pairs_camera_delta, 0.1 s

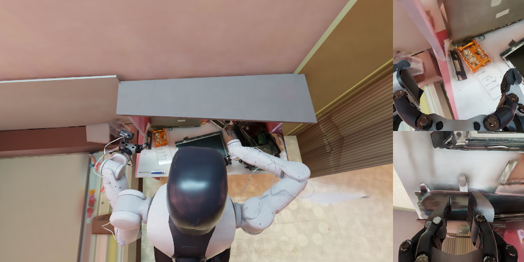R 282 166 1307, 26 27 93, -27 -90 34, 24. L -340 47 1149, 26 -57 78, 95 31 -9, 120. Camera 1342, 0 -33 -95

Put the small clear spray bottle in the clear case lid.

R: position x=+1 y=-2 z=+0 rotation rx=+0.2 ry=+0.2 rz=+0.1 grip=-1
